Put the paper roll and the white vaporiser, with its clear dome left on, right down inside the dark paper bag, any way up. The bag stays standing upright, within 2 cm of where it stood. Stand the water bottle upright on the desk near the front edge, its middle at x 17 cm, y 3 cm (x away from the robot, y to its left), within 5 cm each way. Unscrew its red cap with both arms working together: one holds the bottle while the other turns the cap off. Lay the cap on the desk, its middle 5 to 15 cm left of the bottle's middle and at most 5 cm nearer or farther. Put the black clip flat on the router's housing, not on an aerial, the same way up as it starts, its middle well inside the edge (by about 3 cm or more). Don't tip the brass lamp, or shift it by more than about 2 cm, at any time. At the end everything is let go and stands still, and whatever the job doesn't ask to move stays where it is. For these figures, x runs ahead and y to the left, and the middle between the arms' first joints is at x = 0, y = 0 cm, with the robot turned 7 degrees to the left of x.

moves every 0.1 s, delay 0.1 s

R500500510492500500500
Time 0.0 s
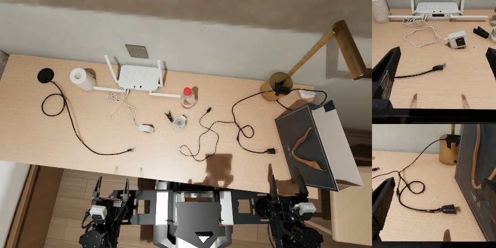C577 R594674244498502600600500502094 L435677240508506599600501492095

R500498521484500499500
R497497530482498499500
R494497534483496499500
R491502534486495499500
R489504534489494500500
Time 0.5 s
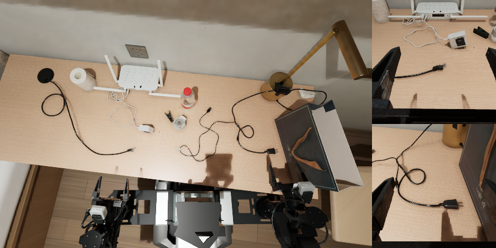C577 R593676255495528596600500505094 L435677240508506599600501492095

R484507533492493500495
R484507532494494499495
R478509530495492500495
R478510529496493500500
R477510527496493499500
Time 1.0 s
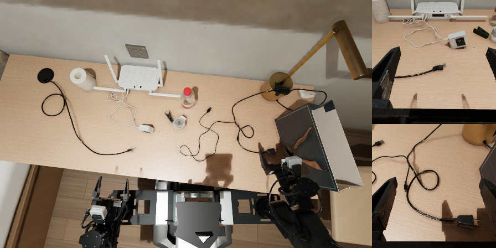C577 R584680270484540590599500517088 L435677240508506599600501492095

R475510526496492499500
R473506525496492499500
R472505525494492499500
R470503524493492498500
R470503523493493497500
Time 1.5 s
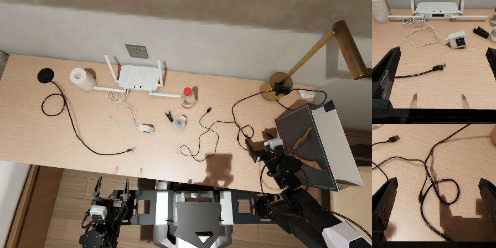C577 R572685281474549583595501530088 L435677240508506599600501492095

R468502521493492497495
R467502520493492497495
R466501519493493497500
R466501518493493497500
R465501516494493497500
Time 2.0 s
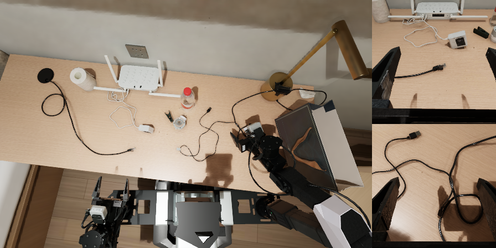C577 R557688290467562571591500542084 L435677240508506599600501492095

R464501515494493497500
R463501513494493497500
R463500513495493497500
R463500511495493496495
R463500510495493496495
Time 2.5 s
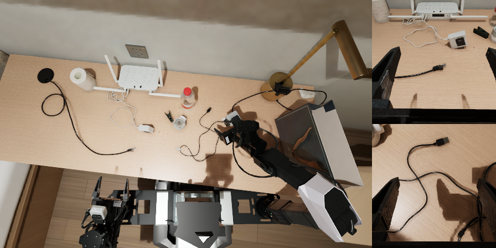C577 R539690296463573557584500554081 L435677240508506599600501492095

R462500508495493496500
R462500507495494496500
R461499505495494496500
R461499504496493497500
R461499503496493497500
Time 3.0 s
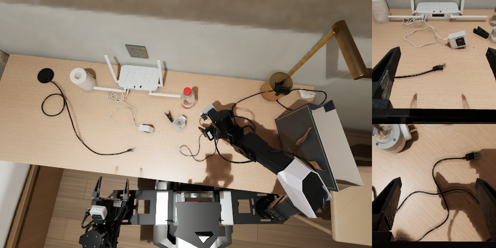C577 R523691298463581546578500563079 L435677240508506599600501492095

R461499502496494496500
R463499501497494496500
R468498501498495497500
R475498501498497498500
R485497501
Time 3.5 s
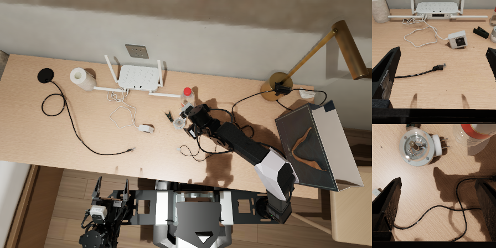C577 R507692297464587535571500571079 L435677240508506599600501492095

R487497501500499499495
R488497500500498499495
R486497500500498500500
R489499499
R490498500500499499500
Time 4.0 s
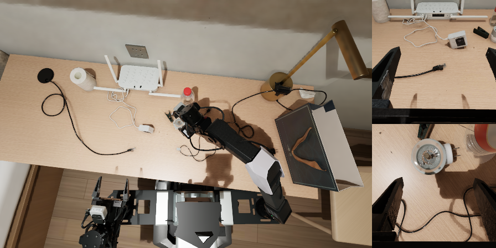C577 R501692297465588533569500573075 L435677240508506599600501492095

R490498499
R490498500500499500500
R491498500500499499500
R494497501
R496497501
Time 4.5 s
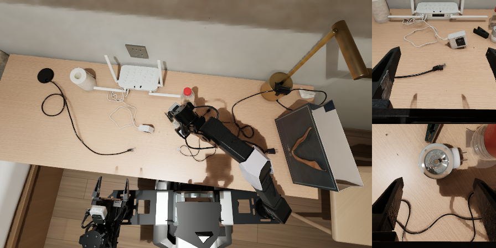C577 R498693296467589530567500574075 L435677240508506599600501492095

R498497501
R499497501
R499498501
hold
hold
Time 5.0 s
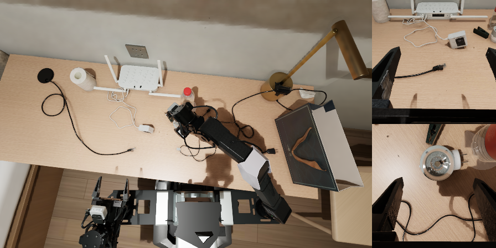C577 R497692296467589531567499574075 L435677240508506599600501492095

R496507503
R494513506500500501500
R494516507
R497512504
R498509504500500500500
R497508505
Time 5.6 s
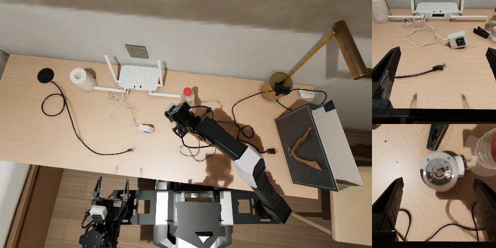C577 R495697298466589531567499574075 L435677240508506599600501492095

R498507505
R498508504
R498508504500500501500
R497507505
R499507504
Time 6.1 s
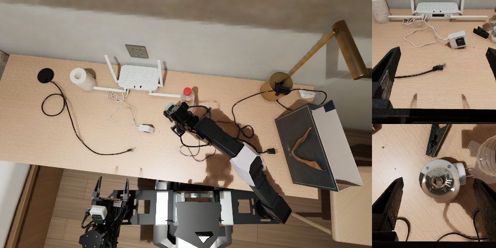C577 R493700300465588532568500574075 L435677240508506599600501492095

R500504502500499500460
R500503501500499500460
R500501501500500500460
R501501501500500500460
R501500501500500500460
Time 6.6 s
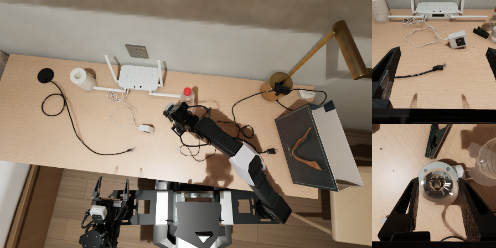C577 R493701301465588532567499574041 L435677240508506599600501492095

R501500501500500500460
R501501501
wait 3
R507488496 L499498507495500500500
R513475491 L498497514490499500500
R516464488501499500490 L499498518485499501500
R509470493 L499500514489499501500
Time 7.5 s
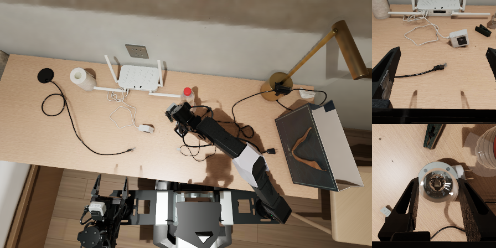C577 R497698298467589531567499574041 L435676243507513599600501493095

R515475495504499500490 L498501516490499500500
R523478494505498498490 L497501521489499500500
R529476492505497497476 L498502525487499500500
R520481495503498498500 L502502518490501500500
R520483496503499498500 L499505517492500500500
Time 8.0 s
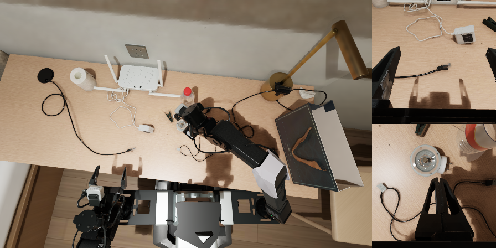C577 R506685296466587536564493577000 L433675251505528596600501495095

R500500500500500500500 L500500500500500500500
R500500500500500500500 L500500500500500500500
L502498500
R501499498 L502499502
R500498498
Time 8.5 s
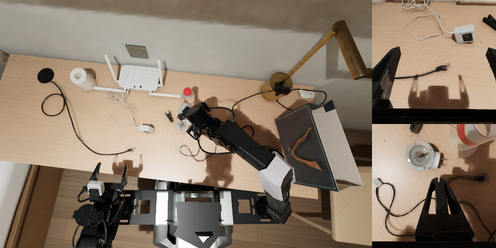C577 R508683296467587537563491577000 L434675253505530595600500495095

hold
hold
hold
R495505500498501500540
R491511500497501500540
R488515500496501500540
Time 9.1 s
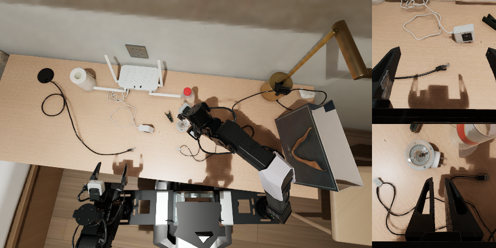C577 R508684296468587537564492576021 L434675253506531595600500494095

R487515499495502500540
R487513499496502501530
R487513499496501501514
R487513499496501501500
R487514500496502501500
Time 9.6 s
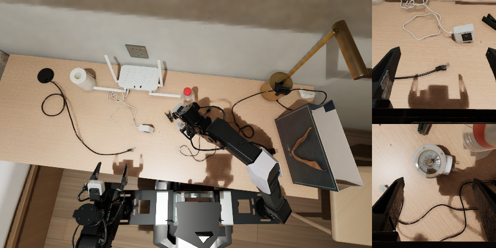C577 R503691296468590531566497575073 L434675253506531595600500494095

R489515502
R492515503
R494513504
R496508502
R497507502
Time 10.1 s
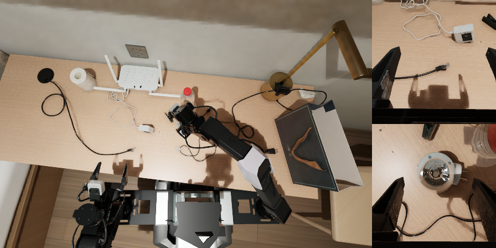C577 R499697297468590529567500574073 L434675253506531595600500494095

R497507502
R496508502
R497509502
R496508502
R497507502
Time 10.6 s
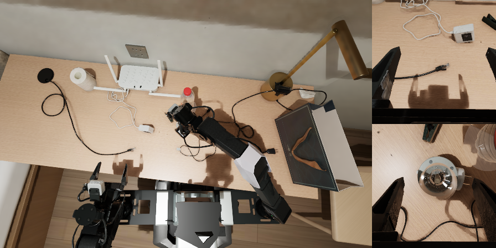C577 R498700298468590529567500574073 L434675253506531595600500494095

R498505502500500500460
R499502501500500500460
R499501501500500500460
R500500501500500500460
R500501501500500500460
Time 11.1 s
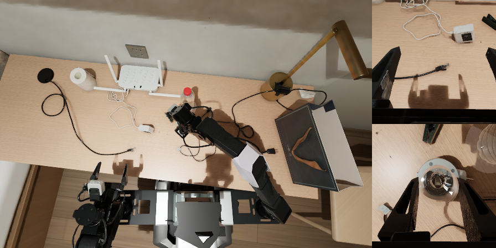C577 R497701298468590529567500574041 L434675253506531595600500494095

R500501501500500500460
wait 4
R506487496 L499501509498499500500
R512474492501499499490 L499502518495499500500
R517464489 L498505523493499500500
R510467494503500502490 L498506517494499500500
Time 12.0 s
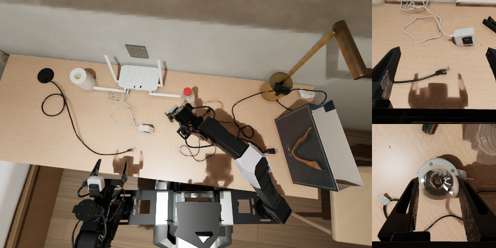C577 R500698296470592527566499575041 L434674257506532594600499494095

R516472495504499500490 L496508517494498500500
R524475495505497498490 L496507520495498500500
R529473494506497497490 L495508523496497500500
R521476498506499499490 L497508517496498501500
R520477497505498500490 L496510516495498500500
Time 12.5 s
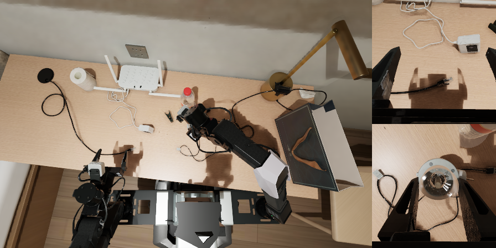C577 R510686293472590532563492577041 L433675266504537593600499496095

R525477496506497498490 L495509519496498500500
R531474495506498497490 L493509522497497500500
R522478497505499499490 L495509516497497500500
R522479496505498499490 L494509516496497500500
R527478495506497498490 L493507519496497500500
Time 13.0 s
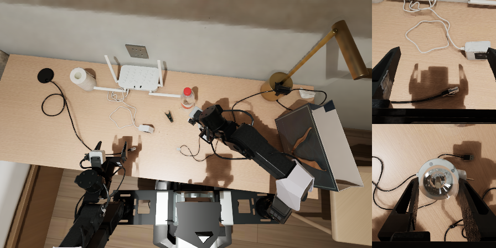C577 R521677292473589538559484579041 L431678274501540592600499499095

R531474496507497498490 L491507522496497500500
R523477498506499499490 L493507516496497500500
R523479497505499499490 L492507516496497500500
R527479495506497497490 L491506518496497500500
R532475494506497497490 L489507521495497500500
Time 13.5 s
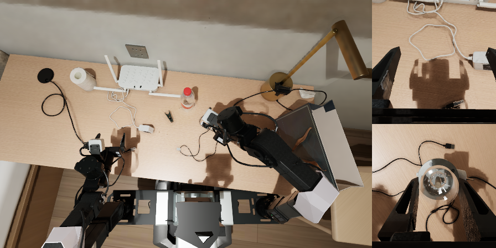C577 R533669290475587544553474581041 L428679283497544590600500503095

R522478496505499499490 L492507516496497500500
R522479496505499499490 L491507515496497500500
R526478496506497498490 L490507517496497500500
R532473495507498498490 L489506521496497500500
R523478496506499499490 L491507515497497499500
